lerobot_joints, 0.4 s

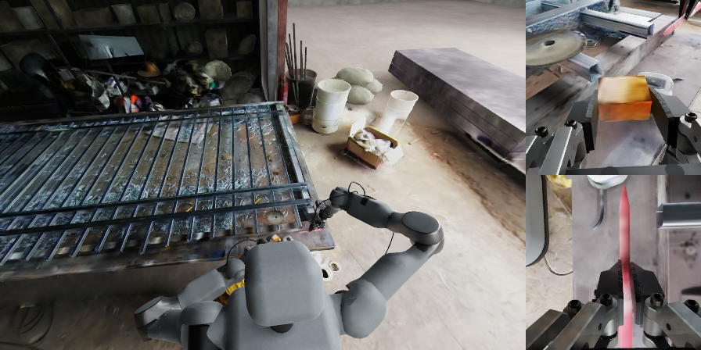R joints 56 32 -108 93 45 -13 -57, 459 -248 85, 1 34 -94, 100 0 1, 9. L joints 40 -41 32 -120 -45 14 -13, 429 -49 75, 62 -69 -37, -75 -67 0, 40. Camera -120 38 1153, 70 -4 -71, -9 -100 -3
{"right_j1.pos": 56.4, "right_j2.pos": 32.3, "right_j3.pos": -108.1, "right_j4.pos": 92.7, "right_j5.pos": 45.4, "right_j6.pos": -13.4, "right_j7.pos": -57.4, "right_grip.pos": 9, "left_j1.pos": 40.4, "left_j2.pos": -41.0, "left_j3.pos": 32.3, "left_j4.pos": -120.4, "left_j5.pos": -44.5, "left_j6.pos": 14.0, "left_j7.pos": -13.2, "left_grip.pos": 40}

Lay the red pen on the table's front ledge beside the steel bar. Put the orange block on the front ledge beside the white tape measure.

{"right_j1.pos": 50.1, "right_j2.pos": 32.8, "right_j3.pos": -106.9, "right_j4.pos": 91.7, "right_j5.pos": 44.1, "right_j6.pos": -11.7, "right_j7.pos": -53.9, "right_grip.pos": 0, "left_j1.pos": 41.8, "left_j2.pos": -41.7, "left_j3.pos": 33.8, "left_j4.pos": -116.2, "left_j5.pos": -42.2, "left_j6.pos": 10.3, "left_j7.pos": -11.9, "left_grip.pos": 28}
